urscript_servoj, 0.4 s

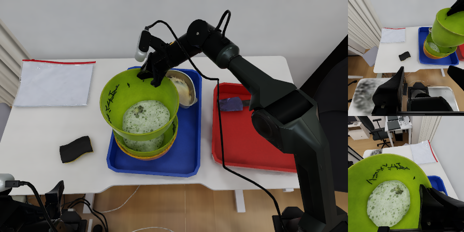R joints 30 133 -122 44 60 -68, 423 106 305, 3 73 -69, 99 -9 -5, 5. L joints 3 1 -29 0 73 3, 91 306 363, 71 3 -70, 0 -100 -3, 100. Camera 7 17 849, 45 -1 -89, -1 -100 0
servoj([0.5306, 2.3205, -2.1238, 0.7649, 1.0423, -1.1830]) # right
rq_move(242) # right
servoj([0.0554, 0.0124, -0.5114, -0.0064, 1.2706, 0.0588]) # left
rq_move(0) # left

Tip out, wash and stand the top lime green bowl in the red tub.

servoj([0.4942, 2.3220, -2.1209, 0.7510, 1.0407, -0.8630]) # right
rq_move(255) # right
